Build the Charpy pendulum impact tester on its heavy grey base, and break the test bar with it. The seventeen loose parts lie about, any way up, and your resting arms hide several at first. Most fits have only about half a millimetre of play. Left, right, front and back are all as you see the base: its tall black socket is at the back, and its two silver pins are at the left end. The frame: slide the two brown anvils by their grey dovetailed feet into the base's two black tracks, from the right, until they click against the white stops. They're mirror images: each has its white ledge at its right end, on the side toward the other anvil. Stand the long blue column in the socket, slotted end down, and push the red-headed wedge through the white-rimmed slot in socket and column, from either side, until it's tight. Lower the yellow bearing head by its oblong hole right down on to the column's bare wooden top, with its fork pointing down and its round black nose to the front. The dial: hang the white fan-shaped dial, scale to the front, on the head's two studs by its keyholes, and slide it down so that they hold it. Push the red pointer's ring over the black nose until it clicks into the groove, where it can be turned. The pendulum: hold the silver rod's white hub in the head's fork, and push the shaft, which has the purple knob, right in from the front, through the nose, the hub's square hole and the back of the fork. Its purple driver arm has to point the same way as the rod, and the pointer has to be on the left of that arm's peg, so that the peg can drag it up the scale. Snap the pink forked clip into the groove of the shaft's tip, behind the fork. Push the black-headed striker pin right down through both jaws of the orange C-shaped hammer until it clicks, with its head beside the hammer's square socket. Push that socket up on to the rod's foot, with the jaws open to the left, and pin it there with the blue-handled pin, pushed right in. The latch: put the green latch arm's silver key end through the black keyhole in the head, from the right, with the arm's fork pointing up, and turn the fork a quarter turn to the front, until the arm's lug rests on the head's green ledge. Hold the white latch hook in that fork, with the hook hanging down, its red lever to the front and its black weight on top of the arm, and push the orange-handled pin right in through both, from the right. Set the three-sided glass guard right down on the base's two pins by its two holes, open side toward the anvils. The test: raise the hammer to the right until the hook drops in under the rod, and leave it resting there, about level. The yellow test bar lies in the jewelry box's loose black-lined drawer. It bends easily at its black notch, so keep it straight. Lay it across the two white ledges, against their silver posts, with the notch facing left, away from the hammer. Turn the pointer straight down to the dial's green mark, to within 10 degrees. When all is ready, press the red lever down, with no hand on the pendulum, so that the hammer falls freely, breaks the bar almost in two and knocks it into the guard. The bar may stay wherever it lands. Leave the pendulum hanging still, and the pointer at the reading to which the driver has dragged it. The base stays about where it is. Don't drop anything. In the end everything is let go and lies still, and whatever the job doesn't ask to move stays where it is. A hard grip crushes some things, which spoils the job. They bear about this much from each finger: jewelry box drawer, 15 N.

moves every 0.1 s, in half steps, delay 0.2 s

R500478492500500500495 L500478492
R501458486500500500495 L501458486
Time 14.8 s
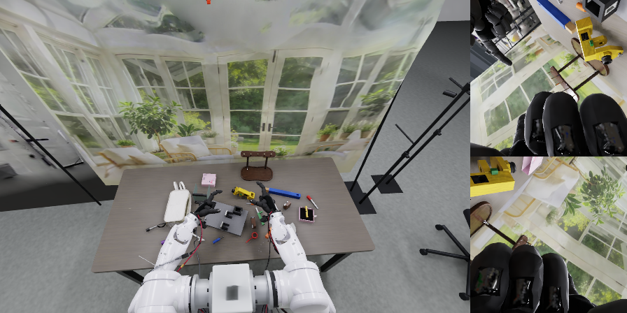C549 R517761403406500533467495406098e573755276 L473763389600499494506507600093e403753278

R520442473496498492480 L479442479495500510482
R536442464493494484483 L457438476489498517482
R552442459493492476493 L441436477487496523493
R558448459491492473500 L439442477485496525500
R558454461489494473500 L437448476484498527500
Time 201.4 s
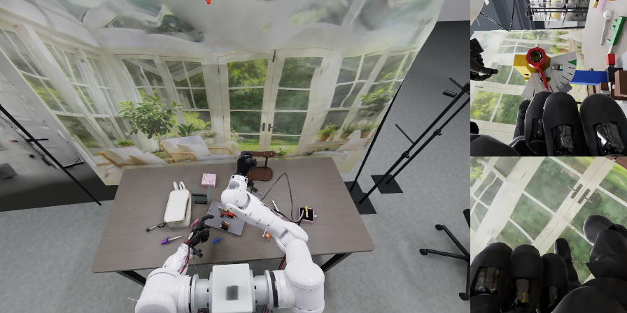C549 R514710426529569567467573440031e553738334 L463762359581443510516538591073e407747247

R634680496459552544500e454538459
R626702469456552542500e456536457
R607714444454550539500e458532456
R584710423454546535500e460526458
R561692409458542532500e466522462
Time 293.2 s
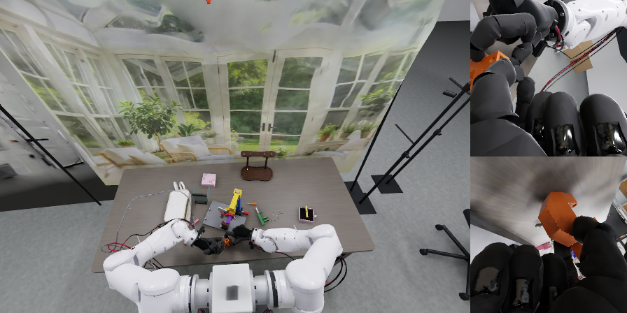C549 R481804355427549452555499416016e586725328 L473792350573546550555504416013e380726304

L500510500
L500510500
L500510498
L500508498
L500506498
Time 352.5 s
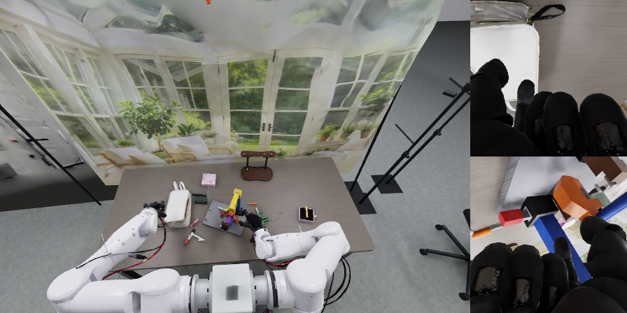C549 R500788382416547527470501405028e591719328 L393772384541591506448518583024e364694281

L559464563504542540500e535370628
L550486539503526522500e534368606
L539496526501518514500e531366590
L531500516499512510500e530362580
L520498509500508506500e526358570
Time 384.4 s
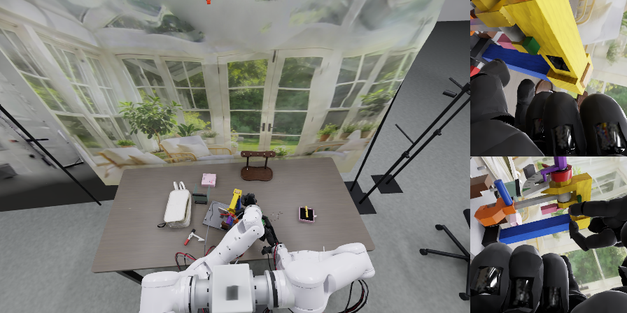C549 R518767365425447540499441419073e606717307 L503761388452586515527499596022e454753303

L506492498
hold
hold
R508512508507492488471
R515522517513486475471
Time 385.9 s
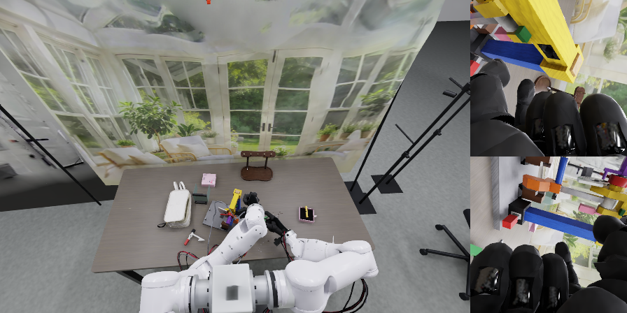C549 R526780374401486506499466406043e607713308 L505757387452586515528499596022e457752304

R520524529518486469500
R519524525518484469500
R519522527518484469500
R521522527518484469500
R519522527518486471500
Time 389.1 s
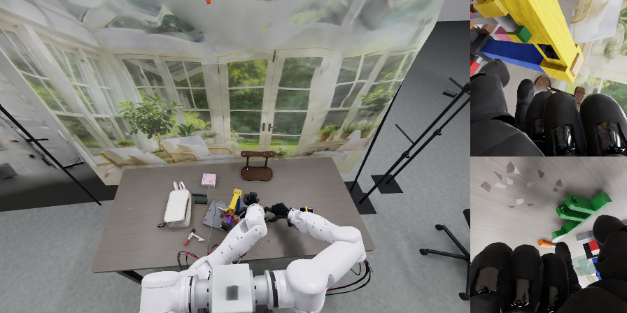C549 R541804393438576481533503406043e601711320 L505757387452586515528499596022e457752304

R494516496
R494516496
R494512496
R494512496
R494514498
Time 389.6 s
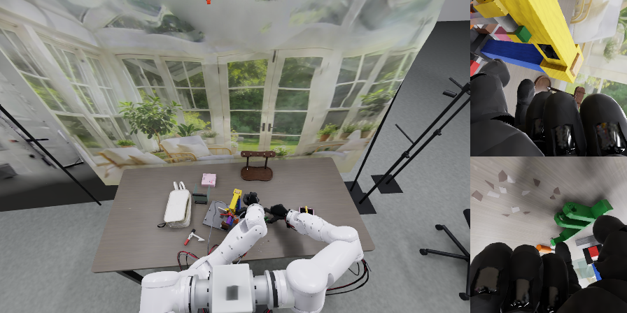C549 R540807392438576481533503406043e600713321 L505757387452586515528499596022e457752304

R494516496
R496512496
R496512496
R494514498
R492516496
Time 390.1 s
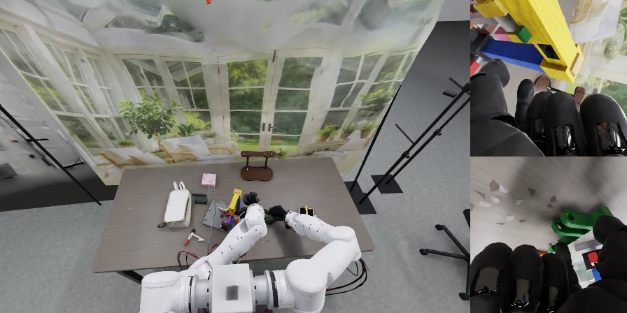C549 R539810392438576480533503406043e598715322 L505757387452586515528499596022e457752304

R496512496
R498508496500500500488
R498508498500500500488
R496508498500498500494
R496508498
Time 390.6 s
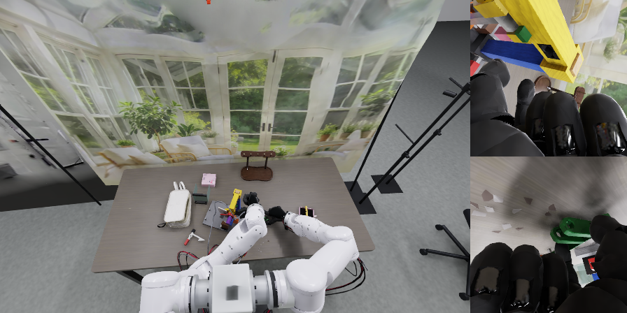C549 R538812391438576481533503406036e597716323 L505757387452586515528499596022e457752304

R498506498
R498504496
hold
hold
hold
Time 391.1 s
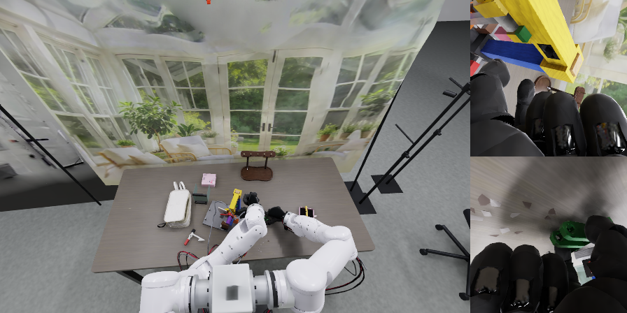C549 R537813391438576480534503406033e596717323 L505757387452586515528499596022e457752304

R500500498500500500469
R500500498500500500469
R502500500500500500482
R502500500500500500482
R502500500500500500482
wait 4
R500478500 L502500498493508488540
R500456500 L506498494485516475540
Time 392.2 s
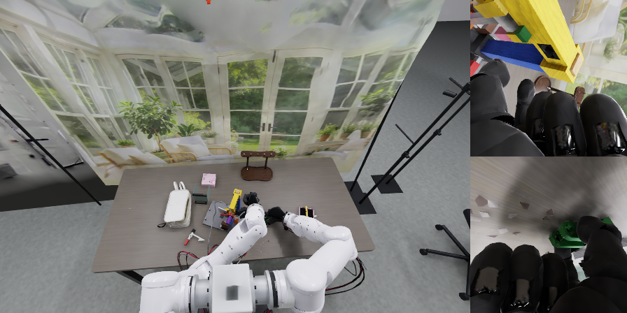C549 R537813391438576480534503406022e596717323 L505757387452586515528499596022e457752304

R496430504506496494490 L500496496484516471532
R492420504513492489490 L498498496485516473515
R490436503510492493490 L496500498491510481507
R490438499513488489490 L494500496491508479500
R488432495519484481490 L499498490487510473500e478508495
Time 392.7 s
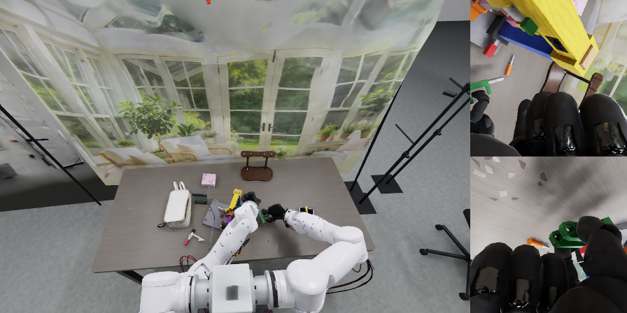C549 R537802390443580481537504407022e603709319 L507756386470595510541503591073e456754301

R488438501517488489490 L494498494491506479500e476506501
R486438499517488487490 L488496495493506480500
R488432497521482479490 L493494488490510471500
R480418497525480479490 L487494487488508465500
R482418499525480479490 L485492487488506463500e469512484
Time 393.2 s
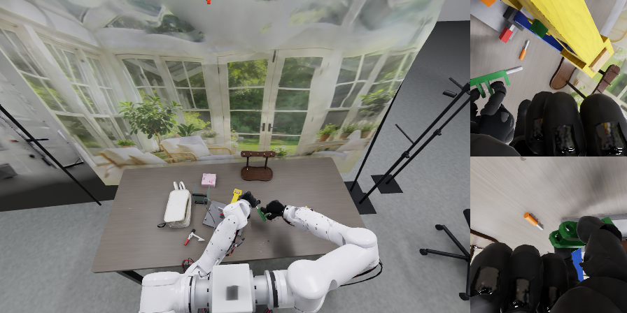C549 R536791389456589485548509413022e607701315 L508756383488599504549502587073e452755300

R480424497523480477490 L481488487488504463500e463512486
R482426497525480477490 L477486489490502465500
R480428495525478479490 L475480489490500463500
R482430495523478477490 L473480488490500463500
R480434495523478477490 L468476492492498463500e475508475
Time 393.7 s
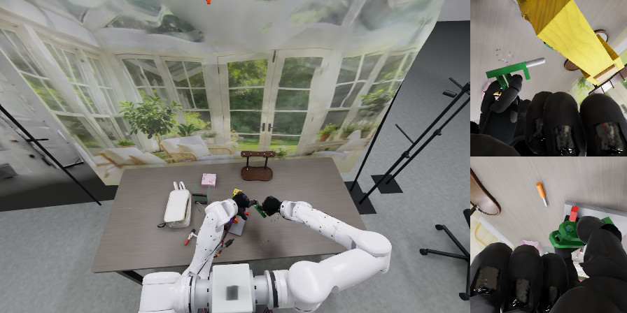C549 R532774387478598498565513425022e611694308 L506753379520598493555495584073e447758295

R480434495525478477490 L464476494492496463500e471508474
R482440493525480477490 L460476498494492464500
R480442495525480479490 L458474500494492464500
R480446493523478477490 L456476500492492461500
R482448493523478477490 L452478503494490464500
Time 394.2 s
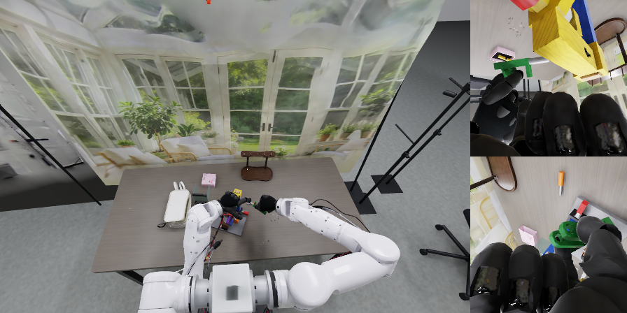C549 R529760385498599516581511442022e613691304 L500746376551585487551483585073e443759288

R480450493525478477490 L446490507494486464500
R480456493525480477490 L443496509494484464500e486504461
R474466497521482481490 L445506511494486468500e484502463
R470476498517484485490 L451510509495488476500
R472484498513486487490 L461510508495490482500
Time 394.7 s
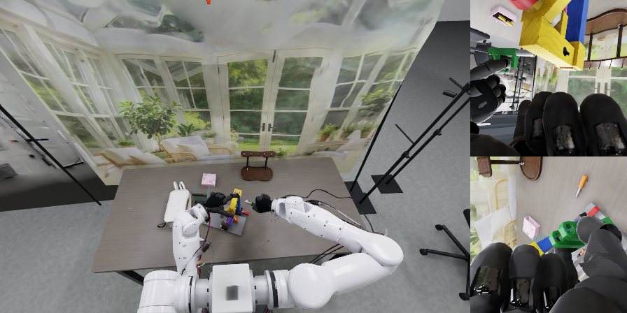C549 R525748383515591539592502460022e613689304 L487740377580560489534471590073e442760279

R480488499508492492490 L476506505497494488500
R482496503504496498490 L490504501498496494500
R482500505
R482504505 Le484502497
R484504503 Le480502499
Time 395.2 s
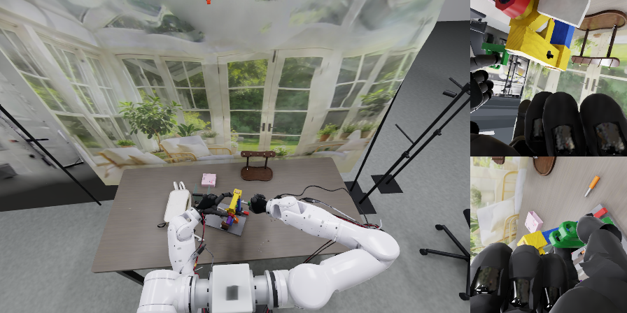C549 R521746383518586547594498467022e611688308 L481742378587549492525470592073e441760275

R484506503
R484506503
R486504503
R492502502
R496500500
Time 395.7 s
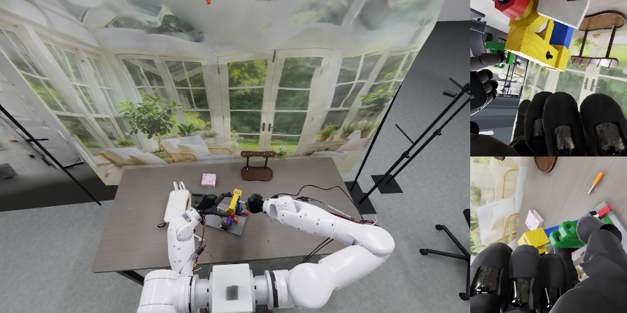C549 R517747385518586547594498467022e610688312 L481742379587549493525470592073e440761275

hold
hold
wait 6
R498500502
R496500504
R496500506498500498490
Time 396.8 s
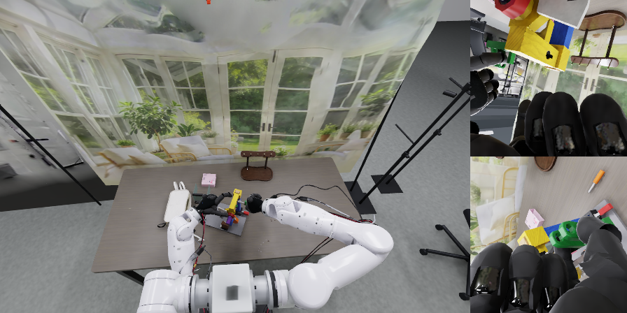C549 R517748385518586547595498468021e609688313 L481742379587549493525470592073e439761275

R498498508
R498496508
R498496506
R496498504
R496498502
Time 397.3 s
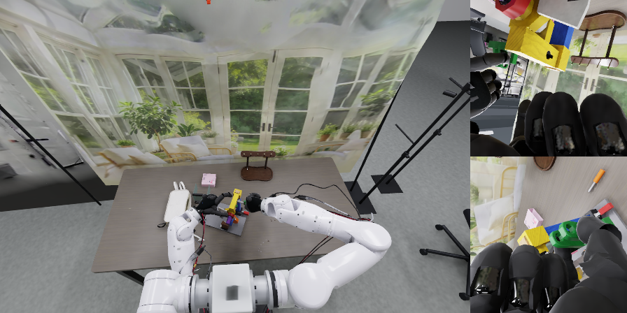C549 R516748385519587546595497468021e609688315 L481742379587549493525470592073e439761275

R500500500
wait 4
R502498500
R504496498498500502490
R504496500
R502498502
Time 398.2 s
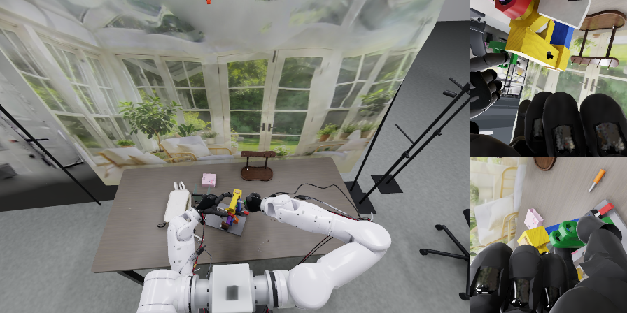C549 R516748385519587546595497468021e608688315 L481742379587549493525470592073e439761275

hold
hold
R500498502
R496498504
R496500504
R496500502
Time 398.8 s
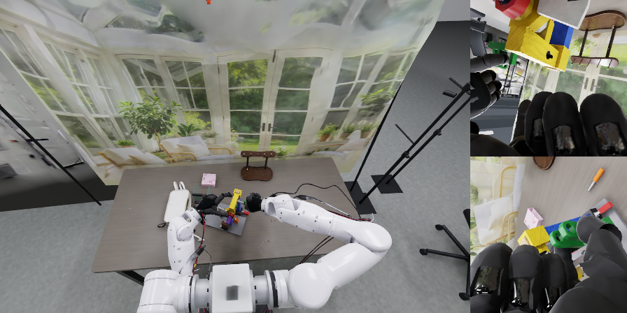C549 R516747385518587545595497468021e609688314 L481742379587549493525470592073e439761275

R496500502
R496500502
R496500500
R496502500
R494502500
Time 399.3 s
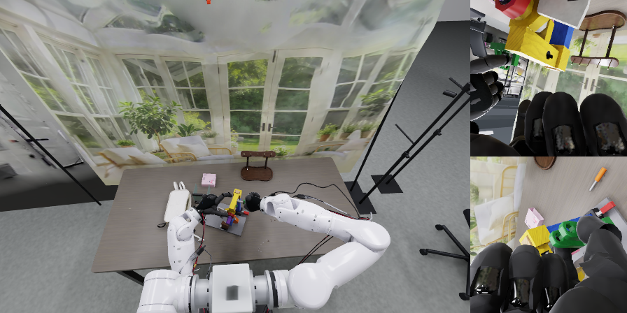C549 R515747386518587545595497468021e608688315 L481742379587549493525470592073e439761275

R494502500
R500500500
hold
hold
hold
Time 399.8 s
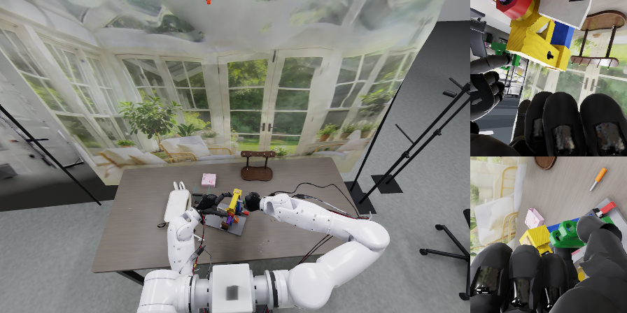C549 R515747386519587545594497467021e608688316 L481742379587549493525470592073e439761275

hold
hold
hold
R502502498
R502502496502502500490
R502502496
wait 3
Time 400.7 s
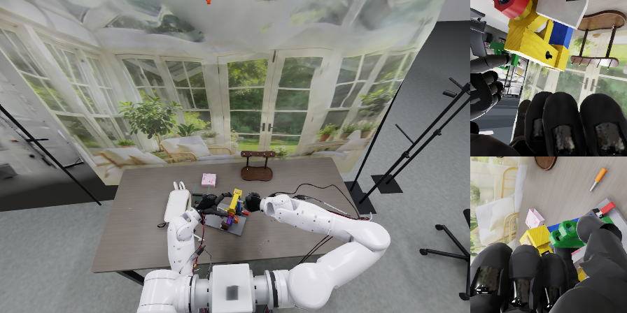C549 R515747386519587546594497467021e608688315 L481742379587549493525470592073e439761275

R498502500
hold
R496500500
R496500502
R496500502
R500500500
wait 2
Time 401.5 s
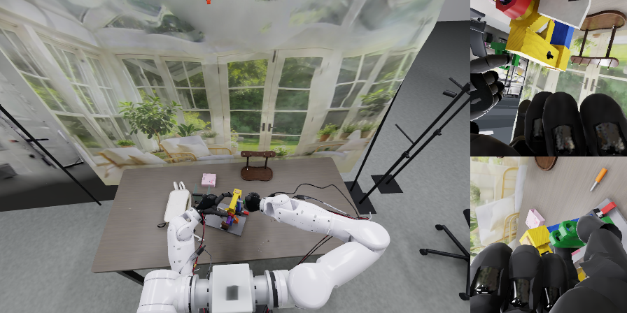C549 R515747386519587546594497467021e608688316 L481742379587549493525470592073e439761275

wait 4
R504500500
R508500498
R506500498
R504498498
hold
hold
hold
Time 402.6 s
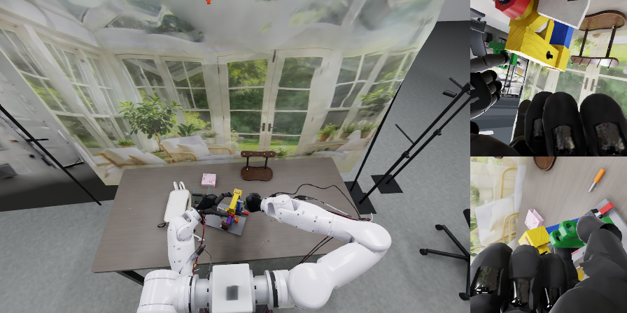C549 R516747386519587546594497467021e609688315 L481742379587549493525470592073e439761275

hold
R498500500
R496500500
R496500502
R494500502
R496500502
R496500502
R494500502
R494500504
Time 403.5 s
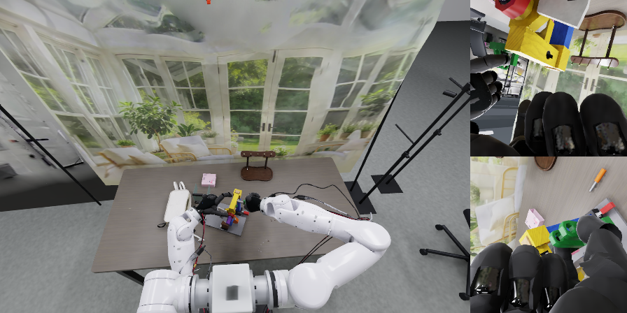C549 R515747386519587546594497467021e608688315 L481742379587549493525470592073e439761275

R494500502
R494500502
R496500502
hold
hold
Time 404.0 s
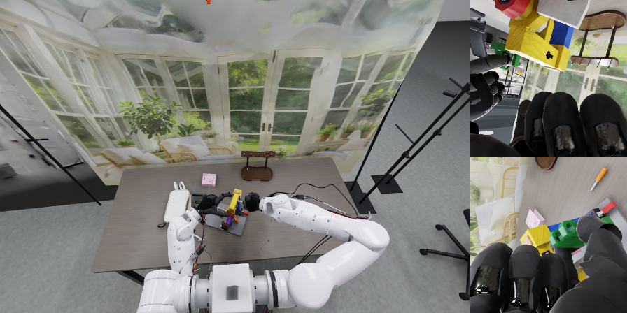C549 R514747386519587546594497467021e608688316 L481742379587549493525470592073e439761275

hold
R498500500
R496500500
hold
R496500502
R494500502
R492500504
R490500503
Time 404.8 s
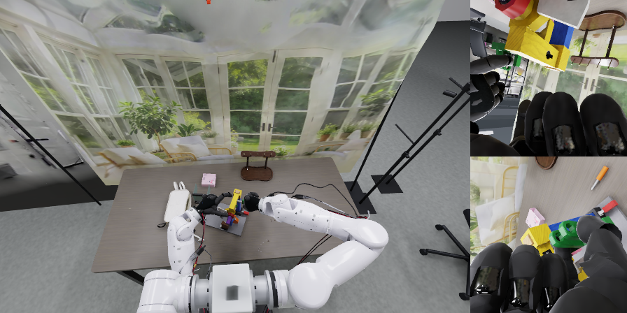C549 R513747386519587546594497467021e607688317 L481742379587549493525470592073e439761275

R490500503
R492500504
R492500504
R490500503
R490500503
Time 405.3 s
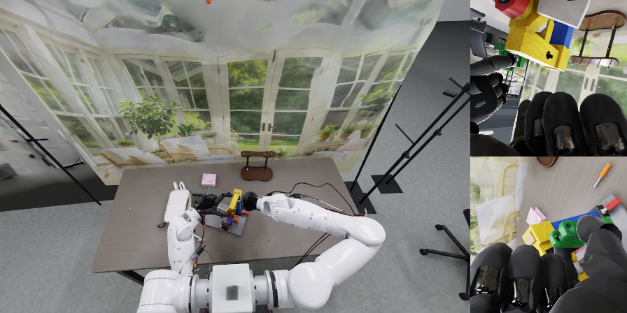C549 R511747387519587546594497467021e606688319 L481742379587549493525470592073e439761275

R490500503
R492500504
R492500504
R490500503
R492500502
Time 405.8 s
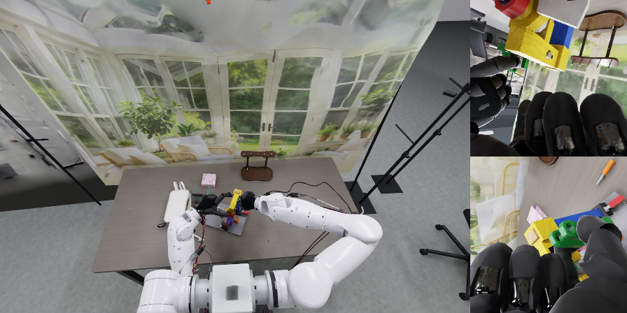C549 R509747388519587546594497467021e604688322 L481742379587549493525470592073e439761275

R494500502
R496500502
R494500502
R494500502
R496500502
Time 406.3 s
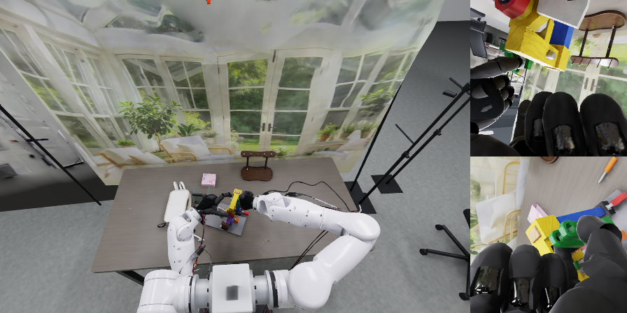C549 R507747388519587546594497467021e603688323 L481742379587549493525470592073e439761275

R496500502
R494500502
R500500500
R500500500
hold
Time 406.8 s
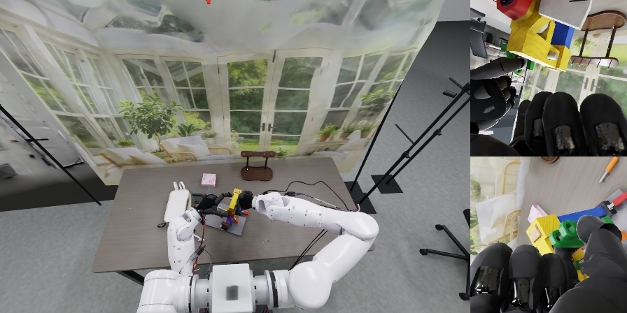C549 R506747389519587546594497466021e603688324 L481742379587549493525470592073e439761275

hold
hold
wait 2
R498500496514500495490
R498498494529500490490
R497500488533500488490
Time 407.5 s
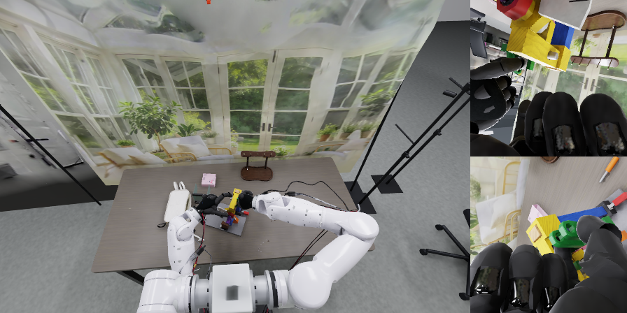C549 R507747389520586548594497466021e603688324 L481742379587549493525470592073e439761275

R495500488535500490490
R495502488535500490490
R495502488533500488490
R495504488533500488490
R495504490533500490490
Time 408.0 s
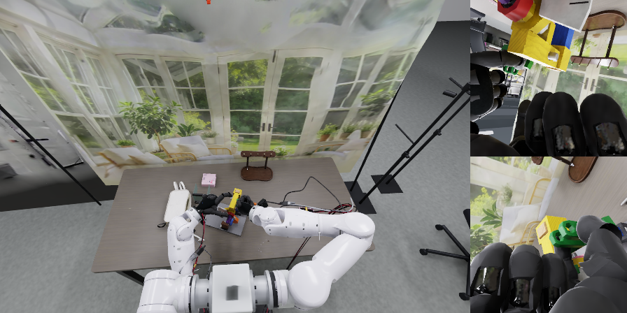C549 R506747388528565571594498465021e602691325 L481742379587549493525470592073e439761275

R497506490533500490490
R497506490533500488490
R497506488533500488490
R497508490535500488490
R496508492535500488490
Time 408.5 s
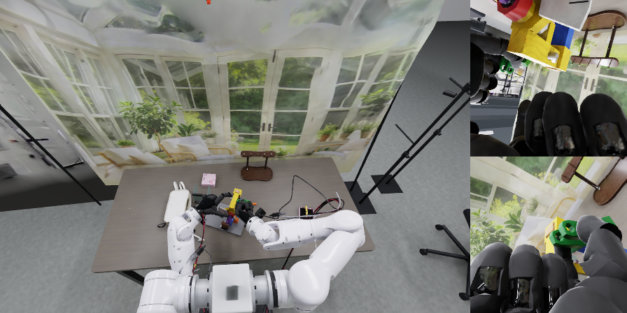C549 R505747386533540586594499465021e598695329 L481742379587549493525470592073e439761275

R496510492533500490490
R496510492533500488490
R496510492535500488490
R496510492535500488490
R496510494533500488490
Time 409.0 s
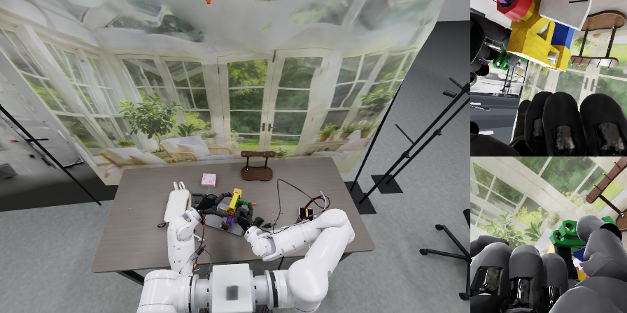C549 R505747384535505593594501465021e591704335 L481742379587549493525470592073e439761275

R498510494533500488490
R498510494535500488490
R498512496535500486490
R498512496535502486490e482544493
R498512498535502488490e485546489
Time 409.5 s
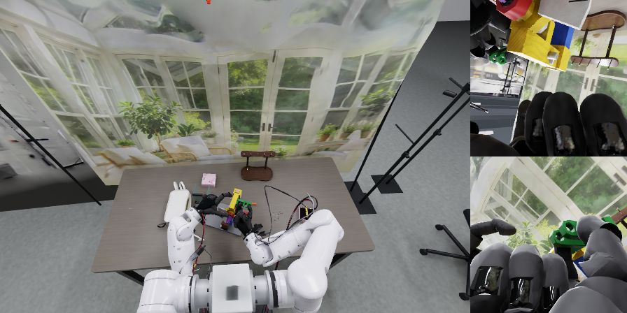C549 R504749383534472590594502465021e584711338 L481742379587549493525470592073e439761275

R500512498535502490490
R500508498520500493490
R500506500506500496490
hold
hold
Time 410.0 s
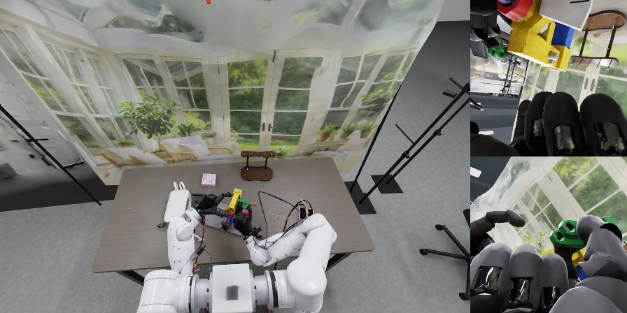C549 R504750382531448580594503465021e580719337 L481742379587549493525470592073e439761275

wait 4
R500504498500500498518
R500502498500500500518
R500502500500500500515
hold
hold
hold
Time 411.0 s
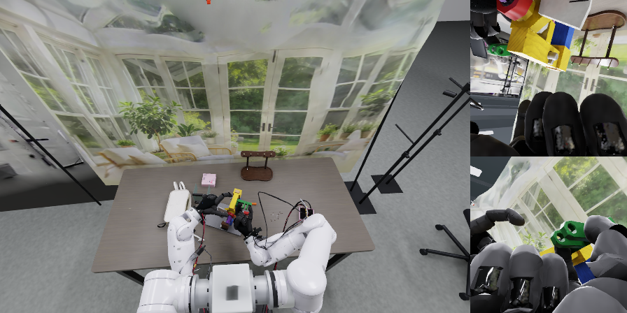C549 R504751382531448580594502465032e579719337 L481742379587549493525470592073e439761275

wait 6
R495508488
R491516475
R491514479
R491512479
R491512479
R489514477e501522486
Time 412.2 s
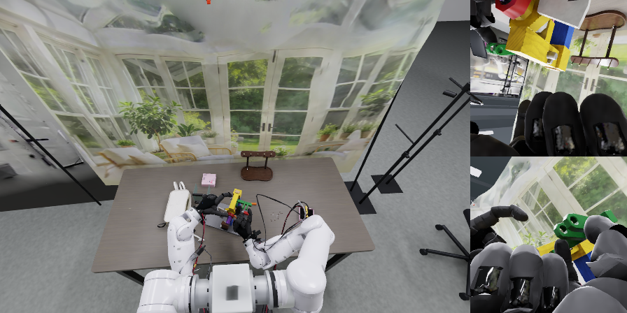C549 R503753379531448579594503465033e578722336 L481742379587549493525470592073e439761275

R495508488e505516486
R498508492
R499506490
R497508488
R497506488
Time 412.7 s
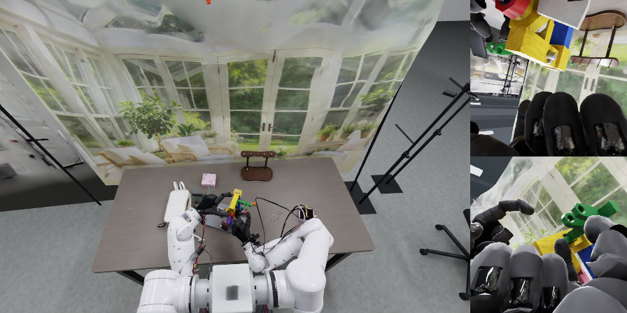C549 R501755376531448580594503465033e577725335 L481742379587549493525470592073e439761275

R497506486
R499504490
R500502496
hold
hold
